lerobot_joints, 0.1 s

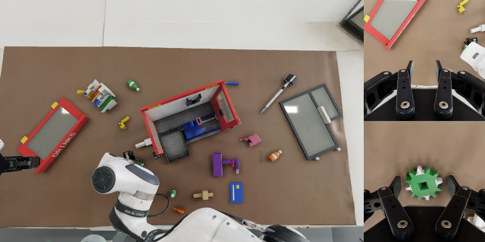R joints 44 41 17 -82 -16 120 -41, 378 194 5, -1 -5 -100, 95 32 -2, 71. L joints -11 -26 7 -118 3 93 -5, 419 417 342, 0 0 -100, 5 -100 0, 40. Camera 451 20 890, 14 -2 -99, 0 -100 2
{"right_j1.pos": 44.5, "right_j2.pos": 41.0, "right_j3.pos": 16.9, "right_j4.pos": -82.4, "right_j5.pos": -16.0, "right_j6.pos": 119.7, "right_j7.pos": -41.5, "right_grip.pos": 81, "left_j1.pos": -11.1, "left_j2.pos": -25.8, "left_j3.pos": 6.8, "left_j4.pos": -117.5, "left_j5.pos": 3.1, "left_j6.pos": 93.0, "left_j7.pos": -5.0, "left_grip.pos": 46}

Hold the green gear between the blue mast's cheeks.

{"right_j1.pos": 44.4, "right_j2.pos": 40.1, "right_j3.pos": 16.8, "right_j4.pos": -83.7, "right_j5.pos": -16.0, "right_j6.pos": 120.3, "right_j7.pos": -41.0, "right_grip.pos": 81, "left_j1.pos": -11.1, "left_j2.pos": -25.8, "left_j3.pos": 6.8, "left_j4.pos": -117.5, "left_j5.pos": 3.1, "left_j6.pos": 93.0, "left_j7.pos": -5.0, "left_grip.pos": 46}
